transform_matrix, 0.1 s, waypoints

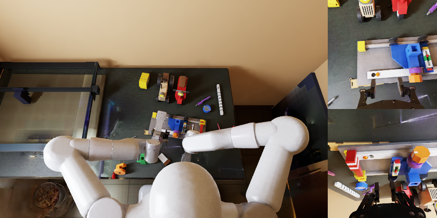R 415 -87 98, 49 -8 -87, 17 99 0, 20. L 411 67 103, 62 -14 -77, -20 -98 2, 43. Camera 36 52 1191, 42 0 -91, 0 -100 0
right matrix: -0.856 0.171 0.488 0.415 0.149 0.985 -0.084 -0.087 -0.495 0.001 -0.869 0.098; gripper: 0.020
left matrix: 0.761 -0.198 0.618 0.411 -0.144 -0.980 -0.136 0.067 0.632 0.015 -0.774 0.103; gripper: 0.043

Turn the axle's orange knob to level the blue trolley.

right matrix: -0.853 0.173 0.492 0.422 0.148 0.985 -0.090 -0.132 -0.500 -0.004 -0.866 0.106; gripper: 0.019
left matrix: 0.749 -0.215 0.627 0.387 -0.161 -0.977 -0.142 0.026 0.643 0.005 -0.766 0.090; gripper: 0.044
